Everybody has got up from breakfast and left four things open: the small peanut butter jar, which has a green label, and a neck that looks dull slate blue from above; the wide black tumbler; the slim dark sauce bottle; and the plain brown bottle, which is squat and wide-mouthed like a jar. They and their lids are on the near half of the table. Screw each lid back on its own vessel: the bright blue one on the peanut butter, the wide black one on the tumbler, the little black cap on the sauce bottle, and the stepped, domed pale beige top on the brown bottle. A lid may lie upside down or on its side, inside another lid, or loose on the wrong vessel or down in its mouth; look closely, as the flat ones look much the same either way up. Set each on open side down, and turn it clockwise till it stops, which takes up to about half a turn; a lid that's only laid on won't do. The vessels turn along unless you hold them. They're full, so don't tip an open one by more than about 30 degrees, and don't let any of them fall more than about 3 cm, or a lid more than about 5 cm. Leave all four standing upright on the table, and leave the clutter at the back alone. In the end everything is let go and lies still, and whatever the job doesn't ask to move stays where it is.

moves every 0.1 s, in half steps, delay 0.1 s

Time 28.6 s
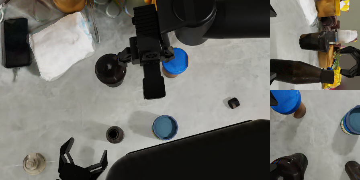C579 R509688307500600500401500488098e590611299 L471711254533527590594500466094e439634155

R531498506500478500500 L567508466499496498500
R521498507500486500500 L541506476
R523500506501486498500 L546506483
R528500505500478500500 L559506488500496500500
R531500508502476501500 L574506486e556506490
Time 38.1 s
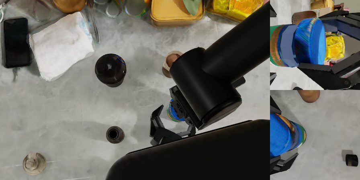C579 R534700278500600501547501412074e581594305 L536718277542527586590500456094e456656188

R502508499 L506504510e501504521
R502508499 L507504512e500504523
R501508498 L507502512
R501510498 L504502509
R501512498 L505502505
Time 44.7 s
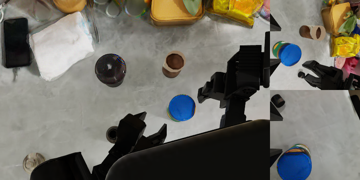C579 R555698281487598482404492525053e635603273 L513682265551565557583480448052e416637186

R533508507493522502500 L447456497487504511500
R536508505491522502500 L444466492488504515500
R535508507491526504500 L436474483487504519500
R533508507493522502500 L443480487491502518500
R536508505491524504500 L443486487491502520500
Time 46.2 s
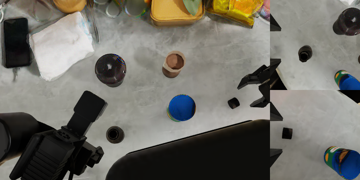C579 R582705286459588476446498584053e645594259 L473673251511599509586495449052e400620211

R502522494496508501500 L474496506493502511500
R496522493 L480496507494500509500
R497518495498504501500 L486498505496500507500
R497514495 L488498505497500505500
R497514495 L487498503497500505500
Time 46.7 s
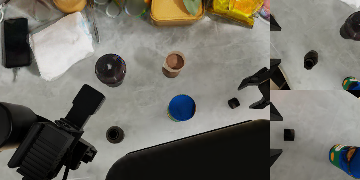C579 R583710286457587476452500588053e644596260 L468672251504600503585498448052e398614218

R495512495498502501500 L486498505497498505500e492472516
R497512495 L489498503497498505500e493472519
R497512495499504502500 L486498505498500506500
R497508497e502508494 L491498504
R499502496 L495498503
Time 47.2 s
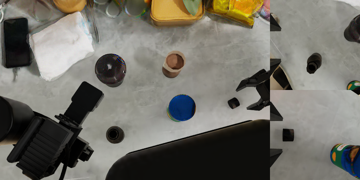C579 R583712285456587477454500589053e644597261 L466672251500600499585499448052e397610221

R499502496 Le496488507
Le496488507
L497498503
hold
hold
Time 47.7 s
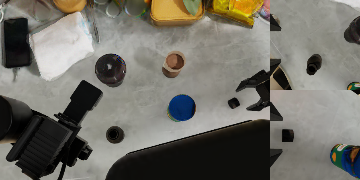C579 R583713285456587477454500589053e644598260 L465672252500600499585500448052e396608222

hold
hold
hold
hold
R490512497
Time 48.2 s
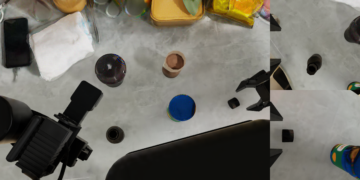C579 R583713285456587477454500589053e644598261 L465672252500600499585500448052e396608222

R483522495499498498500
R482530491
R484532490
R490526491
R493518494
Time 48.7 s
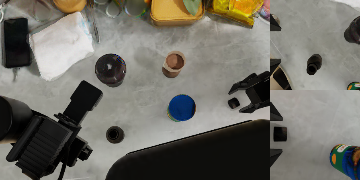C579 R579718283456587476453501588053e642602263 L465672252500600499585500448052e396608222

R499510498500500500460
R501504498500500500460
R502502499500500500460
R502502499500500500472
R502502499500502500472
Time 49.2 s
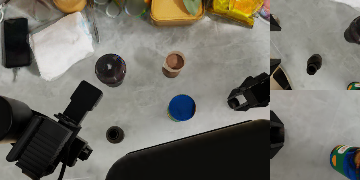C579 R578720283456587476453501588029e641603263 L465672252500600499585500448052e396608222

R502502501500502500472
R500468500500498500490
R498436501502498499490
R481418516514490502490
R466416520522482504490
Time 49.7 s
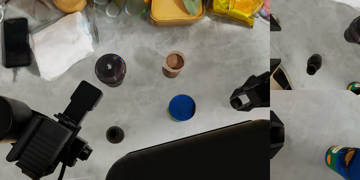C579 R577712282457587476451500587029e643599261 L465672252500600499585500448052e396608222

R457426524526478505490
R454438525528476505490
R453444523528474505490
R453444521528474503490
R452450519528476503490
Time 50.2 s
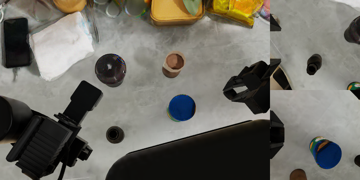C579 R567696287459590488434479572029e646593258 L465672252500600499585500448052e396608222

R451454514528476505490
R449462507528474505490
R447466505528474505490
R443468498528474505490
R441472497528474505490
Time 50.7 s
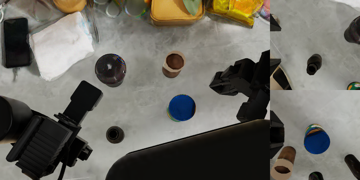C579 R556688290458591500421463549029e645592259 L465672252500600499585500448052e396608222

R438476492526474505490
R438478490526474505490
R440482484526474505490
R440484483526474505490
R439486480524474504490
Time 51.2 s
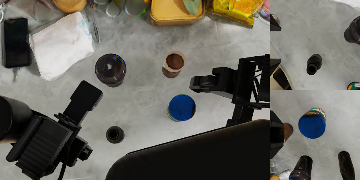C579 R540681289453587515414451515029e642598264 L465672252500600500585500448052e396608222

R437488480524474504490e479544515
R437490480526474505490e476548514
R436492475523476506490
R439492474524474504490
R441492474524472504490
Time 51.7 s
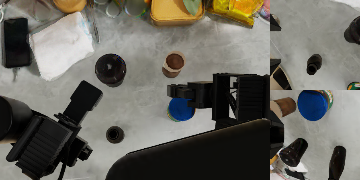C579 R525679286446581524416449482029e636608269 L465672252500600500585500448052e396608222

R441490474526474505490
R444490477526474503490
R445490471524474502490
R446490476526474505490
R447490474526474505490
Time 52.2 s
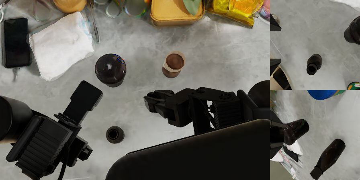C579 R511676281439574529424455453029e628616274 L465672252500600500585500448052e396608222

R451488475526474503490
R452486471526474503490
R454486470526474503490
R459486467526474503490e469524508
R461484465526474503490e471522507
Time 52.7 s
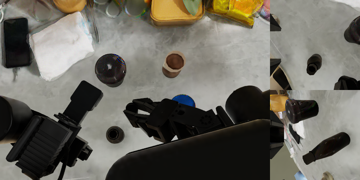C579 R498673273429563531441470425029e618622279 L465672252500600500585500448052e396608222

R465484460524474504490
R468480457526474505490
R470484457526474503490
R471488461524476504490
R480492474514484504490
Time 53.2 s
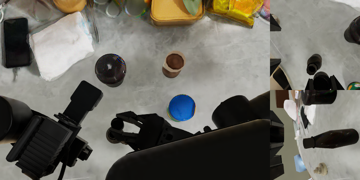C579 R490669264421555528459488409029e611626281 L465672252500600500585500448052e396608222

R490510483506490500490
R492518490506494500490
R496522493504496499490
R496518491502496501490
R498514493502496501490
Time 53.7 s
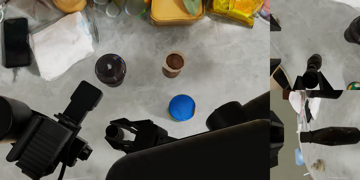C579 R487672260418551526468497405029e608628282 L465672252500600500585500448052e396608222

R498512493502496501490
R497510495
R497510495502498501490
R495510495
R497508495502498501490
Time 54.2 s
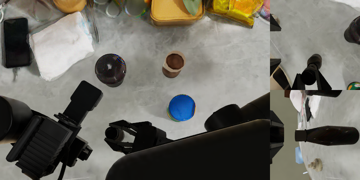C579 R486675259417550525470499404029e607629281 L465672252500600500585500448052e396608222

R499502496
hold
hold
hold
R500506500
R500510500
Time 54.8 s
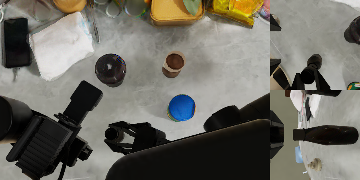C579 R486675259417550525471499404029e607630281 L465672252500600500585500448052e396608222

R502512501
R502510501
R502512501
R502512501
R502514501
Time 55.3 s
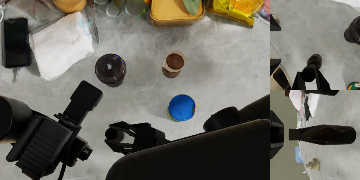C579 R486678259417550525471499404029e607630280 L465672252500600500585500448052e396608222

R500514500
R500512500
R500510500
R500512500
R500512500
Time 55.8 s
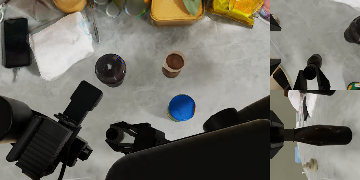C579 R486681259417550525471499404029e607631279 L465672252500600500585500448052e396608222

R501510498
R501510498
R500512500
R498512499
R498512499
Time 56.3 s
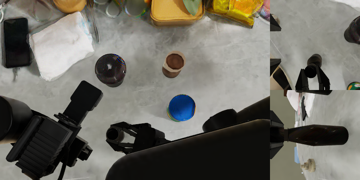C579 R486683259417550525471499404029e607632279 L465672252500600500585500448052e396608222

R501514498
R504514499
R500500500500500500490
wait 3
R502502501500500500524
R502500499500500500524
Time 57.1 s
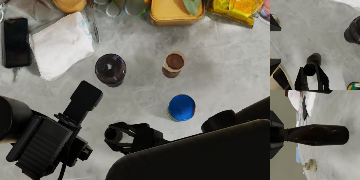C579 R485683259416548525471499404030e607632278 L465672252500600500585500448052e397608223

R527488492500500500540 L527496509
R551474486500498500525 L555492518e522500566
R562500491501488498514 L569494520e528496582
R560528499501476498500 L562494524
R541526509501486498500 L537496516
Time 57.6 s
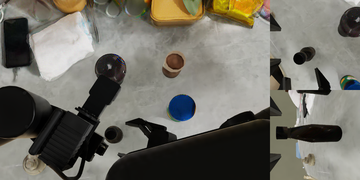C579 R494682256414548518479498402070e615627277 L476671255500600499586500449052e400608233

R521538516501488498500 L529504509e518486542
R508548508500480500500 L528510511e518482544
R512552518503482497500 L525510515
R507530512502490499500 L516506508
R492518508502496501500 L512512503e509482523
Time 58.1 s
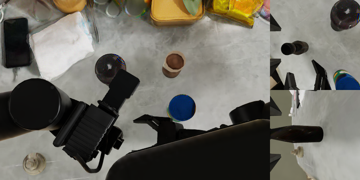C579 R500693258414550505494499400071e619623278 L483672257500600499585500448052e405607242

R481518501500496500500 L507516504e508476525
R479516501 L500514506
R484512500499496502500 L503512505
R486510498 L504512501e507480520
R489508501 L504510499e507472522
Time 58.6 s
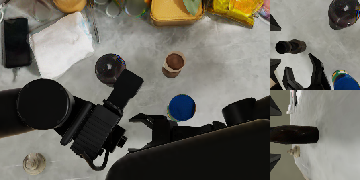C579 R496698259414550502497499400071e615625279 L485676258500600499586499448052e407605246

R489506501 L498506506
R489506501500498500500 L503506503
R488506499 L504508501
R489506501502498501500 L504508501e508478518
R494502500 L502504499e506476516
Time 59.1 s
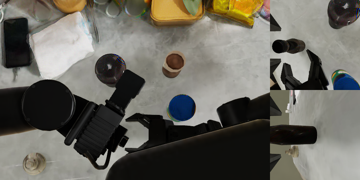C579 R494700259414550502498499400071e613627279 L486678258500600499586499448052e407601249

L497498505
hold
hold
hold
R482508499499498502500 L501514496
R469516500 L499524496
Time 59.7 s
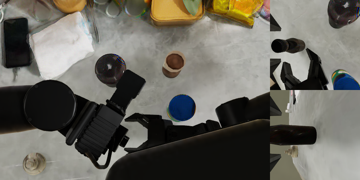C579 R493700259414550501498500400071e612628279 L486678258500600500585500448052e408599250

R475514500 L500522494
R480510499 L500516494e506494510
R479510501 L501514496e507488512
R481510501 L498508501
R485510500 L500506500
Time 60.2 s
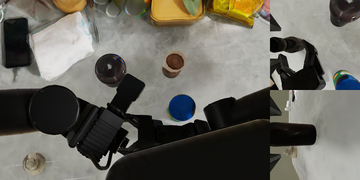C579 R487703259413550500499499400071e606631280 L486683257500600499585500448052e409599251

R488508499 L500508500
R492504500 L500506500
R493504502 L500508500
R491506502 L500510500e506492510
R489506501 L501510498e506492510
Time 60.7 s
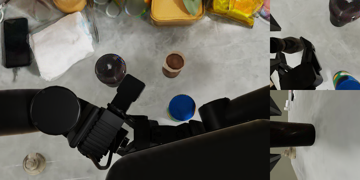C579 R485705259413550501499500400071e604633280 L486684257500600499585500448052e409599252

R494506500 L498506501
R498504501499500502460 L499502502498500501460
R500502500498500501460 L499500502498500501460
R500500500498500499460 L499500504500500500460
R500500500500500500460 L499500502500500500471
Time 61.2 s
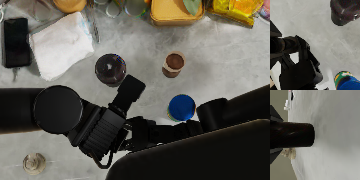C579 R483706259413549500499499400044e602634280 L486685257499600498585500448030e410598253

R500500500500500500460 L499500502500500500471
R500500500500500500460 L499500502500500500471
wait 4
L500500500502522501490
L500504500500546500490
L500506500500554500490
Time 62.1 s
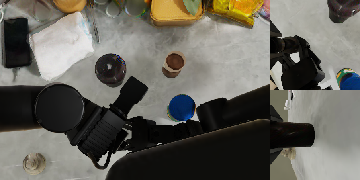C579 R483706259413549500499499400044e602634280 L486685257500600499579499438030e411597255

L499504502500554500490
L499502502500554500490
L499498502502554501490
L501496502502554501490
L502498501500554500490
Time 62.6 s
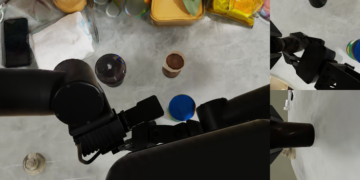C579 R483706259413549500499499400044e602634280 L486685257499600499539499408030e418594262

L502500499500554500490
L502504499502554501490
L503508497502554501490
L503506497500554500490e516466517
L501500496501556498490e519428522
